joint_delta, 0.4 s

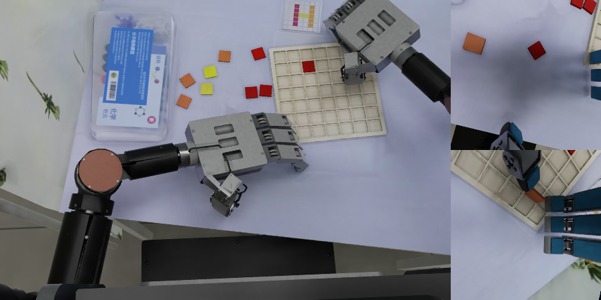R joints -9 90 86 64 -34 -65 -8, 543 -250 19, 5 -30 -95, -100 -1 -5, 20, tips -99 -68 134, -92 -101 129, -66 -116 124, -40 -131 120. L joints -83 -112 -76 94 -48 -66 -103, 270 -2 34, -13 15 -98, 70 -69 -20, 141, tips -105 37 147, -155 201 129, -125 218 128, -93 233 128. Camera 85 36 907, 28 -1 -96, -4 -100 0

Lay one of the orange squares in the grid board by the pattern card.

R506500500509501498498514t500503502i496494504m496493505r496493505 L500500500500500500500501t500501500i500499500m500499500r500499500
